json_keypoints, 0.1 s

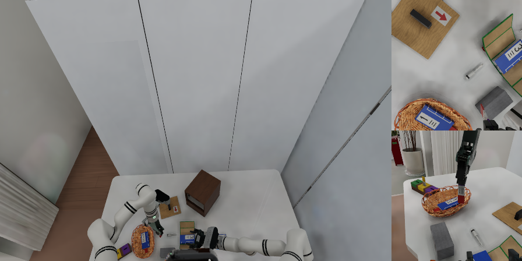R 268 12 117, 29 78 -56, 94 -33 5, 54. L 294 183 157, -21 -3 -98, -59 -79 15, 2. Camera -48 -35 1271, 69 -1 -72, -4 -100 -3
{"right": {"points": [232.3, -81.5, 184.0, 232.8, 23.8, 115.6, 302.6, -0.3, 118.9]}, "left": {"points": [319.4, 186.5, 273.8, 287.9, 174.6, 158.2, 300.8, 191.8, 154.9]}}

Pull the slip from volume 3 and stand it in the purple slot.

{"right": {"points": [257.2, -115.2, 211.1, 258.4, -26.2, 122.4, 328.9, -48.8, 132.1]}, "left": {"points": [310.8, 217.4, 271.9, 282.2, 209.9, 155.2, 295.0, 225.0, 152.8]}}
